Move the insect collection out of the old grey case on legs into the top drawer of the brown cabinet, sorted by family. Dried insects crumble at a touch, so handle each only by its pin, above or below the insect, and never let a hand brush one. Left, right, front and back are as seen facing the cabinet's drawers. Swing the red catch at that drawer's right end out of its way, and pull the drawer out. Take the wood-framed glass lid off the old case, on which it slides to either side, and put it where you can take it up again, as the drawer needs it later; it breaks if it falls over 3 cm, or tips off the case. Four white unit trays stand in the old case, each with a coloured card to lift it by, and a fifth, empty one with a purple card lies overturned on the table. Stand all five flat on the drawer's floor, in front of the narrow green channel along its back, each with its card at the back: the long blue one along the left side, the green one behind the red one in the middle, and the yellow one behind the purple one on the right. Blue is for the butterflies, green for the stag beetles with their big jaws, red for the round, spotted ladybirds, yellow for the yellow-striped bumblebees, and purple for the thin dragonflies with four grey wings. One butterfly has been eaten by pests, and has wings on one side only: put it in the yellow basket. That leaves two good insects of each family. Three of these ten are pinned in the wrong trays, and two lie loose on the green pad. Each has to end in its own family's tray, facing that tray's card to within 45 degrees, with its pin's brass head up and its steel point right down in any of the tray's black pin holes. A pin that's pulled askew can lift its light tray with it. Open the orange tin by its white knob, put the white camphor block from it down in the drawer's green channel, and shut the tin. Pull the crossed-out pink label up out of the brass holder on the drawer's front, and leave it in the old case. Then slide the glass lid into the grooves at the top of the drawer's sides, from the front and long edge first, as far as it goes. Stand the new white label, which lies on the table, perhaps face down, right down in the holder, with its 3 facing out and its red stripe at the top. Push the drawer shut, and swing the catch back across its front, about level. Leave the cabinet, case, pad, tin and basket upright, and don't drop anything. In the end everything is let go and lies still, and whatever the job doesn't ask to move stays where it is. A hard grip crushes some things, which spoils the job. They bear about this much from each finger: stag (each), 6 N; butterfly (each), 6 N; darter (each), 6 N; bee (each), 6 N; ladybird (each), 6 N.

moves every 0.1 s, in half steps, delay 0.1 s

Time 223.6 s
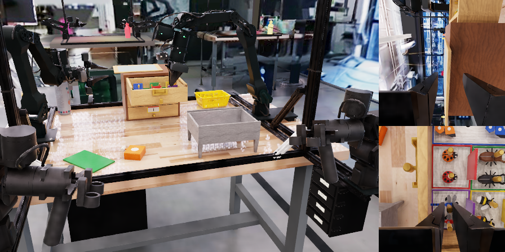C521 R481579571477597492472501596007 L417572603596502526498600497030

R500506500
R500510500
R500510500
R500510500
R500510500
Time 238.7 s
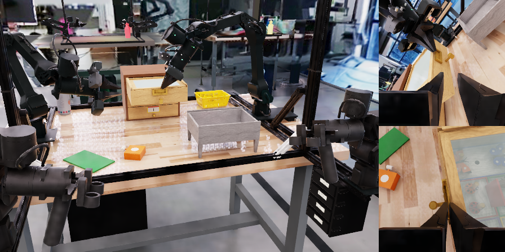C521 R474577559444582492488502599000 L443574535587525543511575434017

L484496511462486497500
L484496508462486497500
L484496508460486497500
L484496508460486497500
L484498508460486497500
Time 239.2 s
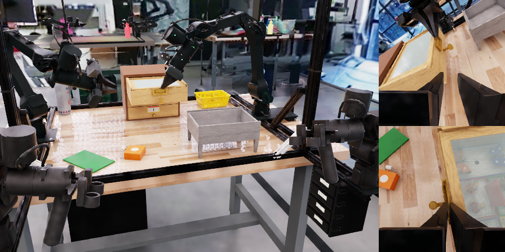C521 R474577559444582492488502599000 L439573537582537543523548415017

L485496506461486498500
L484496508461486498500
L491498506476492499500
L492498504478494499500
L492498504478492499500
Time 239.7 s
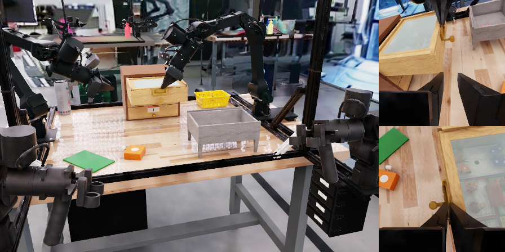C521 R474577559444582492488502599000 L435573539578548539533521408017

L489498504476490499500
L490500503478492499500
L490498503478494499500
L491498506477492497500
L493498502481494498500
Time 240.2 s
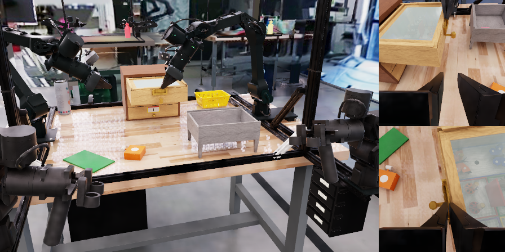C521 R474577559444582492488502599000 L433572540576554535540503408017

L497500500490496500500
hold
hold
hold
hold
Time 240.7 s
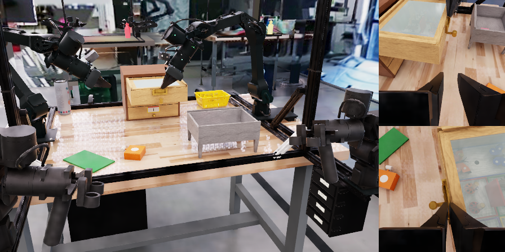C521 R474577559444582492488502599000 L432572541576556533542497409017

hold
R506490482
R514480465500502500500
R528474493497516500540
R540482530496530499540
R540486556497538498540
R539488557497540498538
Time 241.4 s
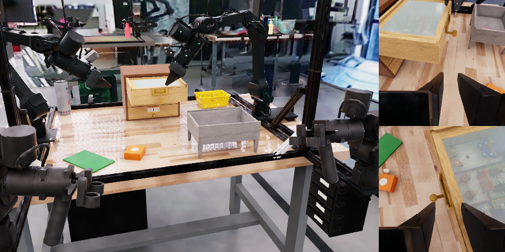C521 R480573561443582500503502600035 L432572541576557533542497409017

R531488551495540496525
R526490548496540495512
R520490546498540496500
R519492545498540499500
R519492545497540498500
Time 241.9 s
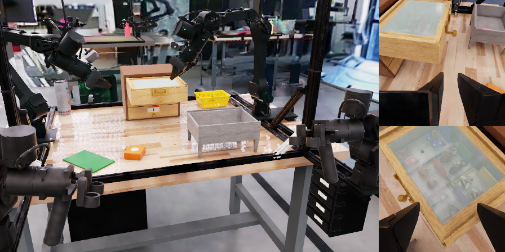C521 R487570575448584519537502593066 L432572541576557533542497409017

R520496543497540498500
R526498548496540499500
R531502551494540501500
R540510556493538502500
R545516557492538504500
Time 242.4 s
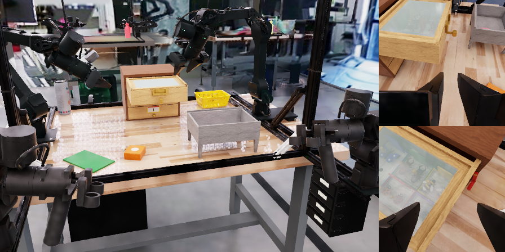C521 R494570588458584534568504574066 L432572541576557533542497409017

R531512536495524504500
R530518533494522501500
R538528539493526500500
R534526538492524501500
R530530533492524501500
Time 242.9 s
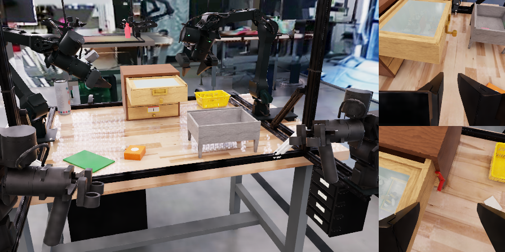C521 R505575601467585540585509551066 L432572541576557533542497409017

R535540537492528501500
R530536530492524501500
R527540528490526500500
R527550531490528497500
R520542523492524497500
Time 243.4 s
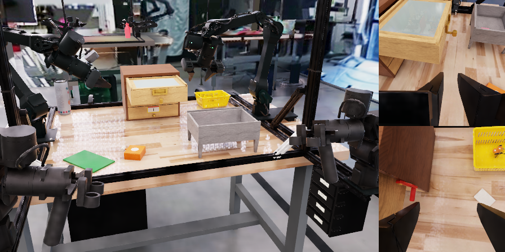C521 R512584608475588541594511533066 L432572541576557533542497409017

R521542521490524497500
R525552524487530498500
R517540518491524498500
R518538513492524497500
R522550517489530494500
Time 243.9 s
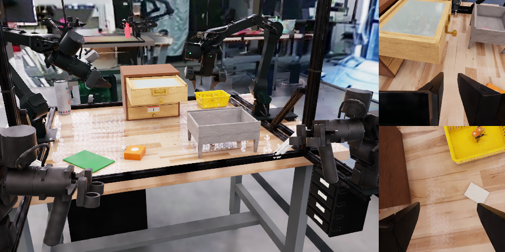C521 R518594614486591539599511510066 L432572541576557533542497409017

R531562519485538493500
R532560514485538496500
R534554508486534495500
R529544505488528496500
R526534502491524498500
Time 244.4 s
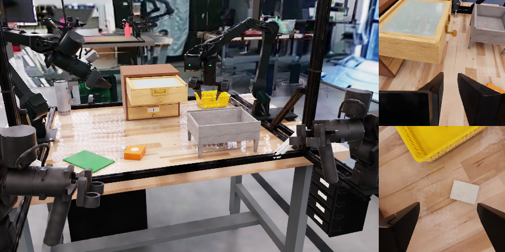C521 R526608617501595532597506478066 L432572541576557533542497409017

R514520501496514499500
R513516500496512499500
R511516498494510498500
R513518500494510498500
R511514498496510499500
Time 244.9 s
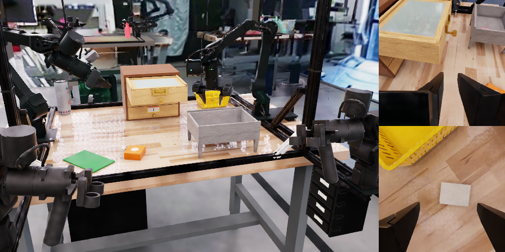C521 R531613618506596527594503466066 L432572541576557533542497409017

R508512499497508500500
R507510498497506500500
R505508496497504500500
R507508498496506499500
R507510498496506499500
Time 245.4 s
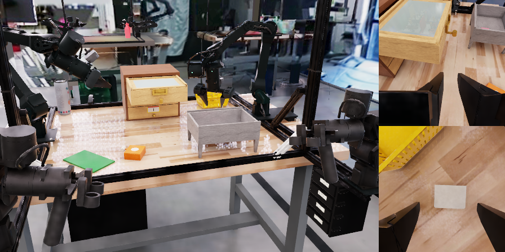C521 R533615618509597525591502459066 L432572541576557533542497409017

R504506498
R501504498
R500502497
hold
hold
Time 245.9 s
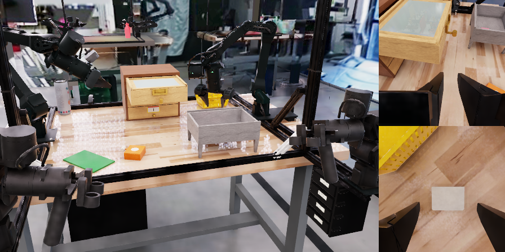C521 R534616618509597524591502458066 L432572541576557533542497409017

hold
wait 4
R500514500
R503526500
R500528500
R500514500
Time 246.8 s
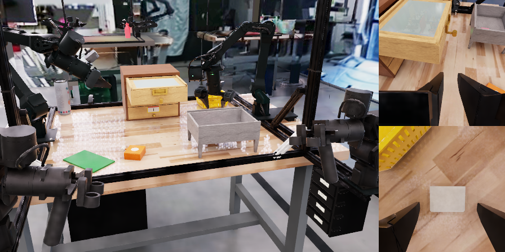C521 R534619618509597523591501458066 L432572541576557533542497409017

R499510502
R500512500
R501514498
R497512500
R499512502
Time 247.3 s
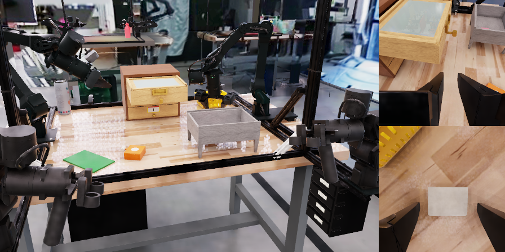C521 R534623618509597523591501458066 L432572541576557533542497409017

R500508500
R500508500
R500508500
R503508500501500498478
R503506500501500498478
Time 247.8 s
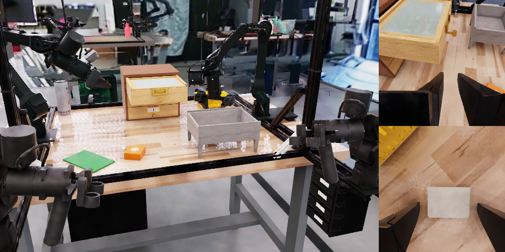C521 R534624618509597523591501458063 L432572541576557533542497409017

R498502499502500501484
R501500498500500500495
R500496497500500500495
R500496497500500500495
R498498499500500500505
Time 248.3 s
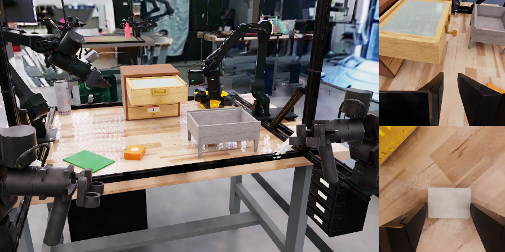C521 R534624617509597524591502458049 L432572541576557533542497409017

hold
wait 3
R498474499500498503500 L525486497508506506500
R497448498499496504500 L552472492513512512500
R497438498499494504500 L562466492513516515500
R492454494500486507500 L563466490513516515500
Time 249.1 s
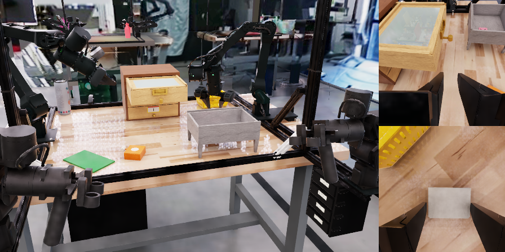C521 R534616617507597524591503460049 L440568539574559532536506407017

R489472492497480510500 L564466491515514517500
R484478491498478513500 L563466490513514515500
R486480492498478513500 L562466492513514515500
R484480491498476513500 L563466490513514515500
R486480489498476513500 L562466492513514515500
